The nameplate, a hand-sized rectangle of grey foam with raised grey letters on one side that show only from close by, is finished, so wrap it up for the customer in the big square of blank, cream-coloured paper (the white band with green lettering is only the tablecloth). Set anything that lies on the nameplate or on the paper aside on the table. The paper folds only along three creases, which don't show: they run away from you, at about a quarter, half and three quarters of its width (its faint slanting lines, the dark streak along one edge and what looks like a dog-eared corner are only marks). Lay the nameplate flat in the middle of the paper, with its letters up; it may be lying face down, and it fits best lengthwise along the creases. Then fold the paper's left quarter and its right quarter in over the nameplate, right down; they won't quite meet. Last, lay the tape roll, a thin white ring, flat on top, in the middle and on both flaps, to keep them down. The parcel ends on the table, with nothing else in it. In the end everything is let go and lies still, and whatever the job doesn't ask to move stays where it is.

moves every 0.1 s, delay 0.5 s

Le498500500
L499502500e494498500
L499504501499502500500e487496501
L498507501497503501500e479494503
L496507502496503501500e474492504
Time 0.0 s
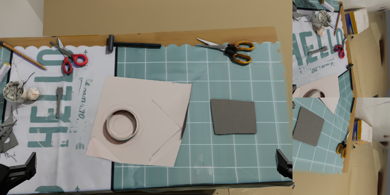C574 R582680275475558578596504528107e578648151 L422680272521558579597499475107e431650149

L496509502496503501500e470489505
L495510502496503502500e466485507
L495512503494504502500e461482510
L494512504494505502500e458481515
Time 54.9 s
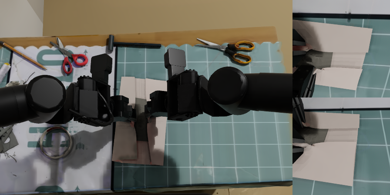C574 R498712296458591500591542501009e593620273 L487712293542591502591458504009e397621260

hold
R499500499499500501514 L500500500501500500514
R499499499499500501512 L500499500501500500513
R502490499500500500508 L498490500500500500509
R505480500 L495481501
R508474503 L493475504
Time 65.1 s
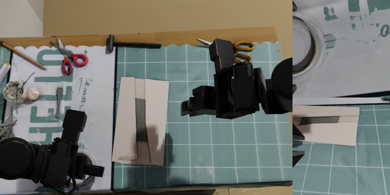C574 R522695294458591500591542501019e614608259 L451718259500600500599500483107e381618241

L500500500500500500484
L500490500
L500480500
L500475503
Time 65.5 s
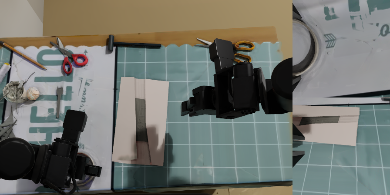C574 R522695294458591500591542501019e614608259 L451717258500600500599500483088e381617240

L500474503
L501484503
L501495503
hold
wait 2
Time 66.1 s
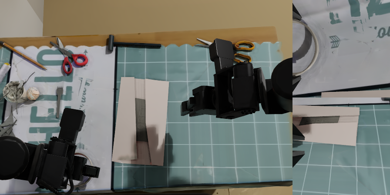C574 R522695294458591500591542501019e614608259 L451709258500600499599500483088e379615238

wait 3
L502500503e503500505
L507502510499500500490e508499516
L515504518498501500490e516499529
L522505527498501501490e525498540
L530505534e534496546
L537503540500501501490e542493549
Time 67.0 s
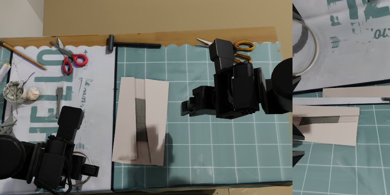C574 R522695294458591500591542501019e614608259 L451708258500600500599500483088e380614239

L543500541e548490548
L547498540e553487543
L549496537502500500490e554486536
L547494533e551486529
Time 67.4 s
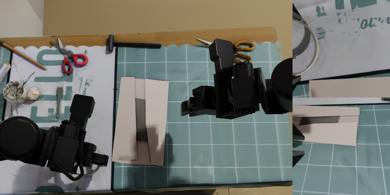C574 R522695294458591500591542501019e614608259 L460709268500600497598499483088e389613253

L542493527503500500490e546488521
L534494520503499500490e535490514
L520497511e522494508
L507499505e509498503
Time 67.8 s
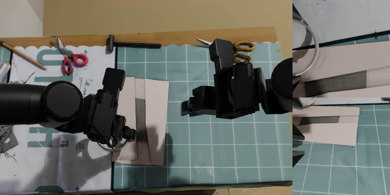C574 R522695294458591500591542501019e614608259 L476709282500600496598499482088e405609269

L501501501
hold
hold
hold
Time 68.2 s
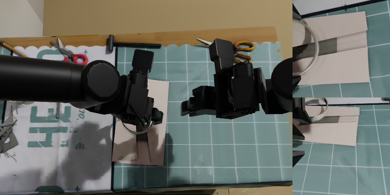C574 R522695294458591500591542501019e614608259 L492706292500600499599500483088e422605277

L499507499
L498513499
L498515499
L499513499
L499510499e498513499
L499506499e496512498
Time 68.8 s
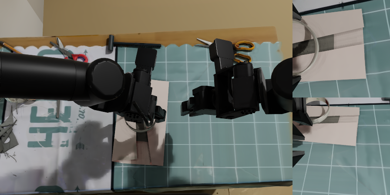C574 R522695294458591500591542501019e614608259 L493707293500600500599500483088e424605278

L500505499
L501505501
L500505500
L500505499
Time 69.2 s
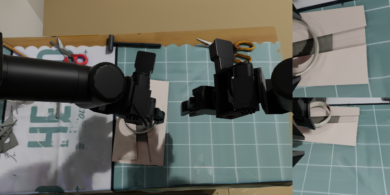C574 R522695294458591500591542501019e614608259 L492712293500600500599500483088e424607278

L500506499
L500506500
L500504500
L500502500e498506499
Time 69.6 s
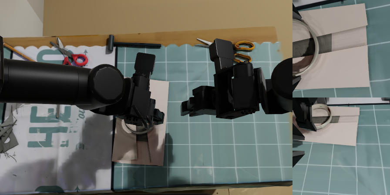C574 R522695294458591500591542501019e614608259 L492714293500600500599500483088e424610278

Le498505499
hold
L500500500500500500520
L500500500500500500520
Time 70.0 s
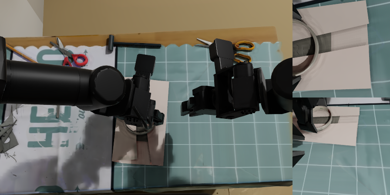C574 R522695294458591500591542501019e614608259 L492715293500600500599500483088e424612278

L500488500500500500516
L500477500500500500505
L501470501
L501470501
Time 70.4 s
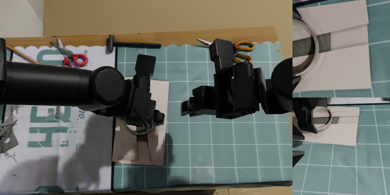C574 R522695294458591500591542501019e614608259 L492716293500600500599500483090e423612278

L501470501
L501470501e489493496
L501482501e492500497
L502495500
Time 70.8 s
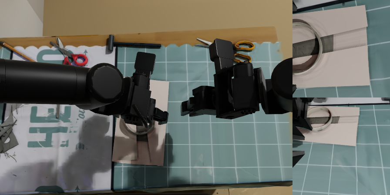C574 R522695294458591500591542501019e614608259 L492709292500600499599500483107e422609277

L500500498
hold
hold
hold
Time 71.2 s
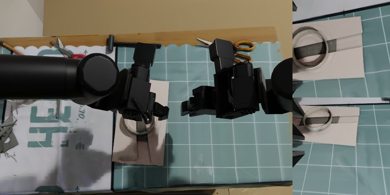C574 R522695294458591500591542501019e614608259 L492699293499600500599501483107e419605276

hold
hold
hold
hold
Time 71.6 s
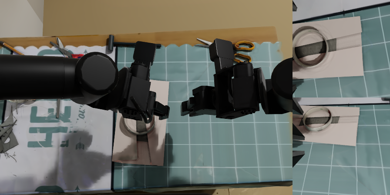C574 R522695294458591500591542501019e614608259 L492698293500600500599500483107e418606276

hold
hold
hold
hold
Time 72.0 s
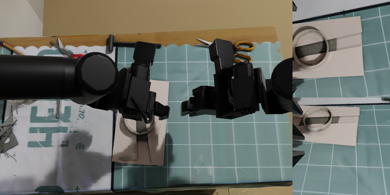C574 R522695294458591500591542501019e614608259 L492698293500600500599500483107e418606276

hold
hold
hold
hold
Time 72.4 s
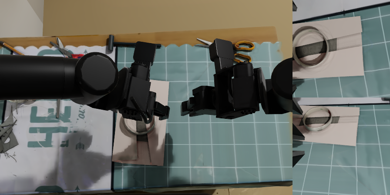C574 R522695294458591500591542501019e614608259 L492698293500600500599500483107e418606276

done
